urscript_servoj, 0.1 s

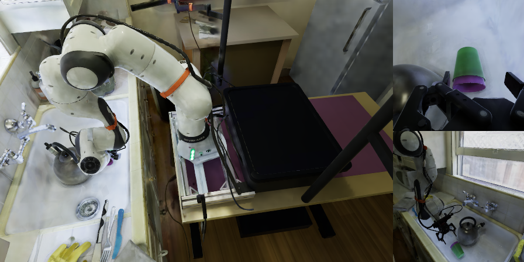R joints 6 43 -7 -131 -92 139 17, 424 -132 115, 10 -70 -71, -94 15 -29, 88. Camera 81 607 1058, -11 -64 -76, -99 17 0
servoj([0.1069, 0.7483, -0.1143, -2.2865, -1.6029, 2.4325, 0.2944])
rq_move(1)

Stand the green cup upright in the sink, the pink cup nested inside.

servoj([0.1139, 0.8277, -0.1266, -2.2238, -1.6297, 2.4109, 0.3235])
rq_move(0)
